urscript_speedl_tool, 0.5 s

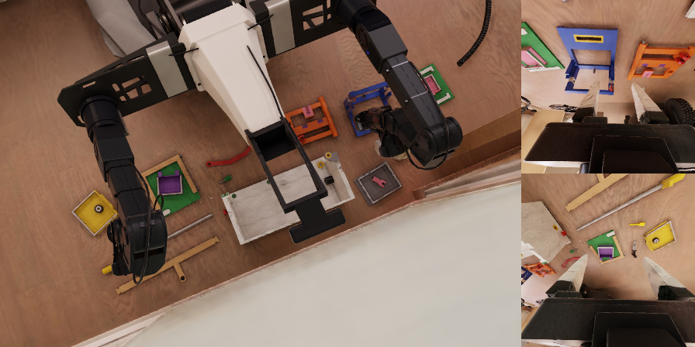R -312 1242 36, 2 100 8, -100 3 -4, 89. L 316 1347 369, -11 95 29, -94 -1 -33, 48. Camera 1494, 0 99 15, 100 0 0

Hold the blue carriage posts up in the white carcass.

speedl(in_tool([-0.001, 0.047, 0.039, 0.06, -0.12, 0.28]), a=5) # right
rq_move(46) # right
speedl(in_tool([-0.008, 0.000, 0.120, 0.01, -0.30, 0.01]), a=5) # left
rq_move(183) # left
